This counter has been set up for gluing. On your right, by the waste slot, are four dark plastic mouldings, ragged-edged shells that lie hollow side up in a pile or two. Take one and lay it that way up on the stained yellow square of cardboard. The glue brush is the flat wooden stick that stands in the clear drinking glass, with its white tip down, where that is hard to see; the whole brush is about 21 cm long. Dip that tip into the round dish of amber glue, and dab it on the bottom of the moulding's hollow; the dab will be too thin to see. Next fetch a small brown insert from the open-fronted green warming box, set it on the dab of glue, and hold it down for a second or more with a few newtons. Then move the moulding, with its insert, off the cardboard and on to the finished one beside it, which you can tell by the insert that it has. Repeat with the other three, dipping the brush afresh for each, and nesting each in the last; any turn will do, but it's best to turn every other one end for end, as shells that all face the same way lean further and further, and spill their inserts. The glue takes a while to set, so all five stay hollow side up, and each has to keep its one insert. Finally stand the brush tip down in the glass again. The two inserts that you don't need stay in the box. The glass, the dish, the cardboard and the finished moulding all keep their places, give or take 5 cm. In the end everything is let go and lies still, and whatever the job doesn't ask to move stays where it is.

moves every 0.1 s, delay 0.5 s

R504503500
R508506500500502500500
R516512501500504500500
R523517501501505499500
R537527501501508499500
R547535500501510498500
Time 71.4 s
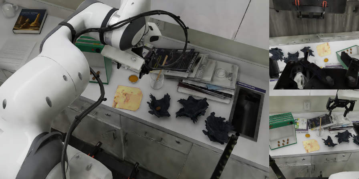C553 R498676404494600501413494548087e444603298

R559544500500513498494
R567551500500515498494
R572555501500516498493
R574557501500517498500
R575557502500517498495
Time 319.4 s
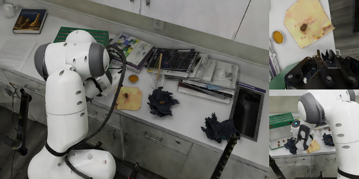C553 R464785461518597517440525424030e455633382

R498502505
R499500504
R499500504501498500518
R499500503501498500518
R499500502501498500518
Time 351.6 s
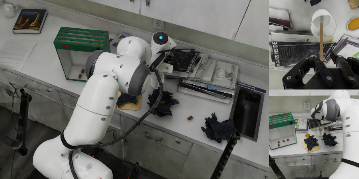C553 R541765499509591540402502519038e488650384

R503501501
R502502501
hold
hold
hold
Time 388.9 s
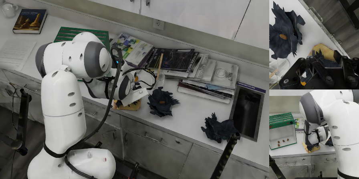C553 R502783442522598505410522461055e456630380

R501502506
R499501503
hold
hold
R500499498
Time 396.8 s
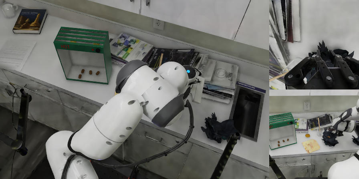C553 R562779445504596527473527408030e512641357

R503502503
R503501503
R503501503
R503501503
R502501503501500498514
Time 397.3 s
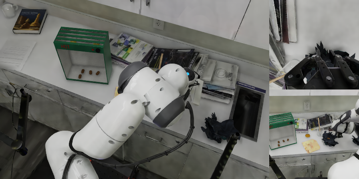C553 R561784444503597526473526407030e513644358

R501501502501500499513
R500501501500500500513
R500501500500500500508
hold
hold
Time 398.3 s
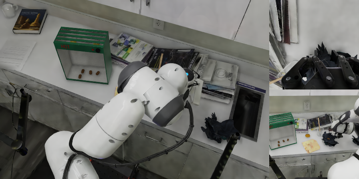C553 R562785445505596527474527407043e513644359

R500491498
R499483495
R500473490
R501464485
R501466481499505501500
R499471477498510502500
R501478471496519502500
R504482467495526502500
R510485464494531501500
R512485465494534501500
R514485465494536501500
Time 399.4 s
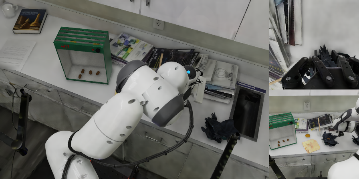C553 R565778445508596528472529409043e512641358

R514486464495536501500
R514487464494536503500
R514488463495537504500
R515489464495537505505
R516489467495537505505
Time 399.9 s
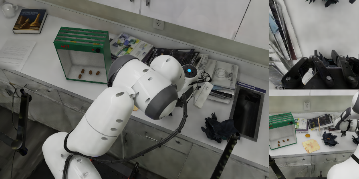C553 R572775436516597520442526423043e506636360

R517490468495537506506
R517491470495537506500
R518493471495536505500
R519496472495536505500
R520499473495536505500
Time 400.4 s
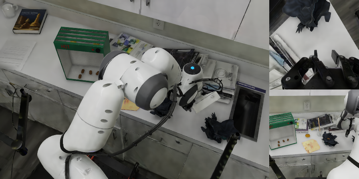C553 R581772424522597506413522456046e500634365

R520501474496537505500
R521501474496537505505
R521501474496537506505
R521501475497536507500
R521501476498536507500
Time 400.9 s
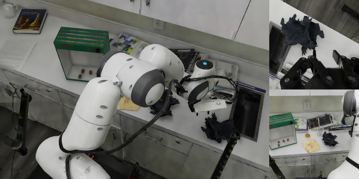C553 R589768413518598491402518499050e499635367

R520503476499536507500
R520505476499536508500
R515509480499532507500
R511512485500527507500
R506520488500517506500
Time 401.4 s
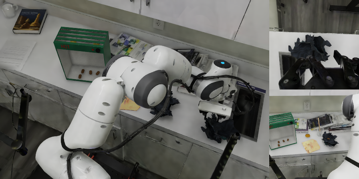C553 R598766402508598481411515543056e502640368

R502527489500510505500
R498528491500505504500
R495527493501503504500
R496519497501502503500
R498511500502502503500
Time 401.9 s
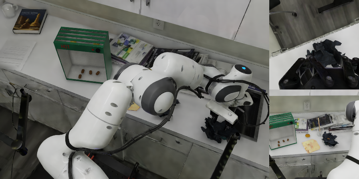C553 R606766394496598480434512574056e509648367

R498506501502501502500
R498503501503501502500
R498503500503501503500
R497503499502501503500
R497503499502501503500
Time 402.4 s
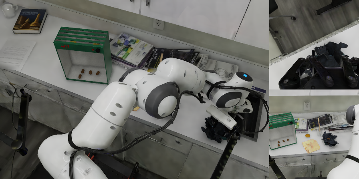C553 R606774391493597479438513578056e512653367

R497503500
R497502501
R497501501
R497500500
R498499500
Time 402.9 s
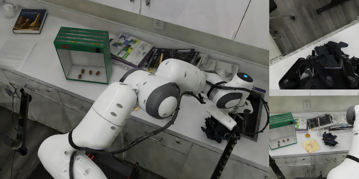C553 R606775391492598480439512578056e512654367

hold
hold
hold
hold
R499507497
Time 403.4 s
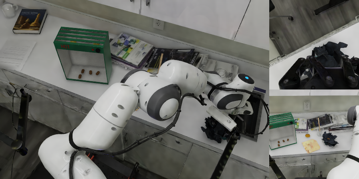C553 R606776391491598481440510579056e513654366

R499514495501500500500
R498521494
R498525493
R500525495
R500523497
R501520498502500497500
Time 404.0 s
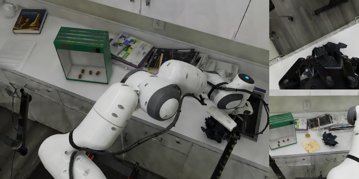C553 R605776391490598481439509579056e513655366

R501517499502500497500
R502512499502500497500
R502507499
R502503500
hold
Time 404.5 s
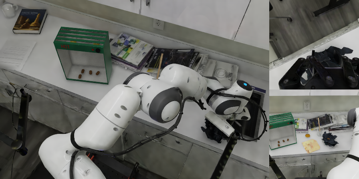C553 R604784389488597481439508579056e515658366

R501501501501500498460
R500501500501500499460
R498500499500500499460
R498499499500500500460
R498498499500500500466
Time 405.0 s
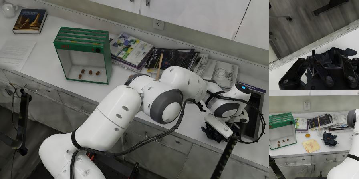C553 R604787388489598482439508579056e515660366

R498498500500500500468
R498498500500500500469
R498498500500500500469
R498498500
R498498500
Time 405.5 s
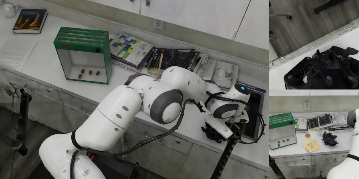C553 R605788388491598482439508579031e515660366

R498498500
hold
R500491500
R501484500
R501474499
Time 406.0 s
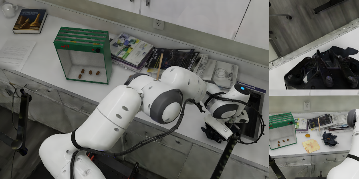C553 R605788388491598483439508579031e515659366

R501467498
R500469496
R498473494
R497482493497499502490
R497490492497499502490
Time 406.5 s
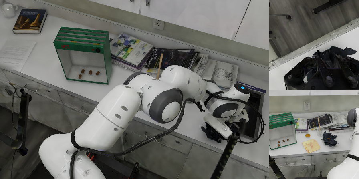C553 R604786389491598483439508579031e514658366

R498495492497499501490
R499498493496500501490
R500498493496500501490
R501497494497500500490
R502497496
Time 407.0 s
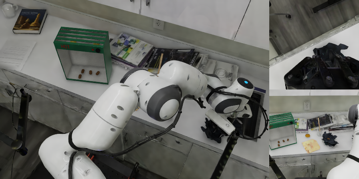C553 R605777390491599485439506579031e513652365

R502498498
hold
hold
hold
hold
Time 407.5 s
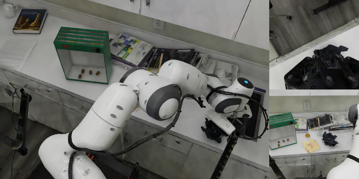C553 R604777389491598484439507579031e512651365

hold
hold
hold
hold
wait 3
R499495501500499500490
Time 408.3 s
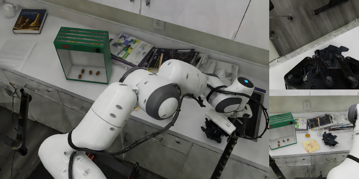C553 R604776388491598483439508579031e512651365

R497487502
R487484507499495499490
R478481512499491498490
R461480520499485497490
R447479525500480496490
R434477530501475494490
R425475532501471494490
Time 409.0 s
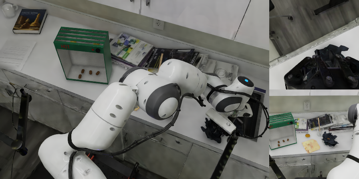C553 R604775389491598482438509578030e511650366

R419474532501468494490
R417474531501467494490
R417477530502467494490
R418479529504467494490
R418483530505466494490
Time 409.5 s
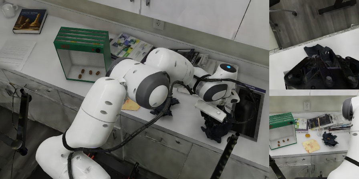C553 R592769400500598478425514565030e501642369

R419485530506466494490
R420487531506467495490
R420488532506467495490
R422489533506468495490
R423489534506469495490
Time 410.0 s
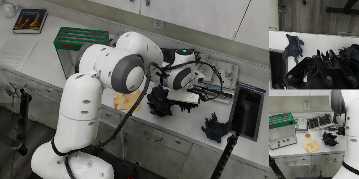C553 R564762417517596479408523531030e482627371

R428494532506471495490
R433499530506473496490
R442513526506476497490e482502505
R450524523506478498490e483511514
R463533518505485499490
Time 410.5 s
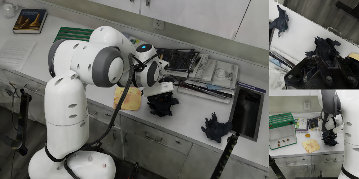C553 R536760433531595493405530491030e467620368

R472540514504490500490
R482536511503494500490
R489530510503496500490
R496517510503498500490
R499508510503498500490
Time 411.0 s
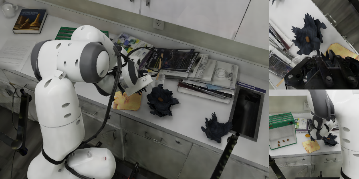C553 R512762445537593508415537463030e458619369

R500502509503499500490
R500499507503499500490
R499499506503499500490
R499500505
R499500504
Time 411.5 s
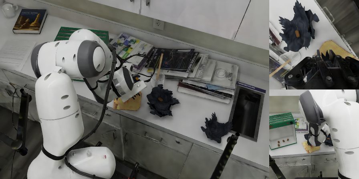C553 R506774447536593511417537458030e454626377

R499501502
hold
hold
hold
hold
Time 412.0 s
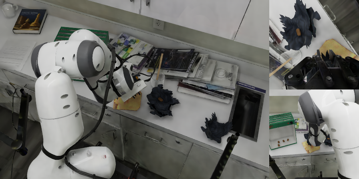C553 R506774448536592513417538458030e454627377

hold
R500507499
R500514499
R500525499
R501535500
R501540502
R502542503
R502536505
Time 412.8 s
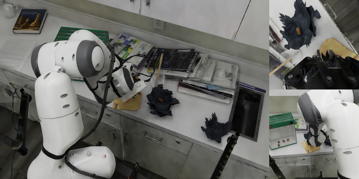C553 R506774449536592514418539458030e453628378

R501530505
R500523506
R499519506
R499513505
R498508504
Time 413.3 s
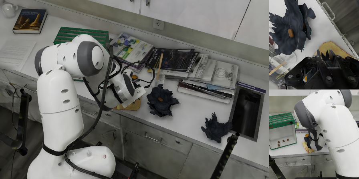C553 R506786447536592514418538458030e452636384

R498505504
R497503503
R497503503500501501518
R497503502500501501518
R498503501500501501518
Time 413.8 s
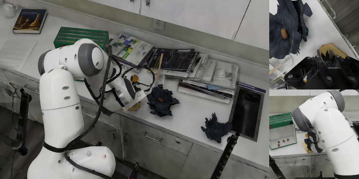C553 R507793448537592514418539457030e451642389

R499502500499500501512
hold
R502501499
R503500498
R503500498
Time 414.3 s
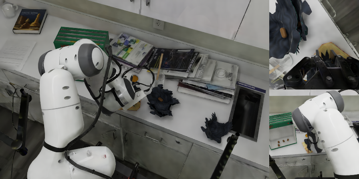C553 R506793449537592514418539458040e451643389

hold
hold
hold
hold
hold
